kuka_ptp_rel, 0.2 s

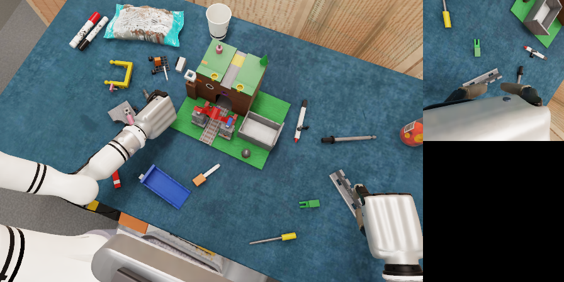R joints 25 -73 -28 -93 -89 104 -26, 292 -303 186, 32 19 -93, 79 48 38, 20, tips -4 75 124, -2 120 131, -9 86 77, -27 86 72, -46 90 69. L joints -19 -106 -12 -85 -107 -60 291, 369 231 33, 42 56 -71, 79 -61 0, 24, tips -2 72 134, 0 120 141, 10 86 85, 28 87 81, 46 93 78. Camera 132 -46 767, 28 11 -95, 39 -92 0

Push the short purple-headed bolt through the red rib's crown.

R: GRIP(26.6)
L: PTP_REL {A1 -0.32, A2 -0.31, A3 0.11, A4 1.84, A5 0.66, A6 0.26, A7 -1.82}
L: GRIP(31.5)
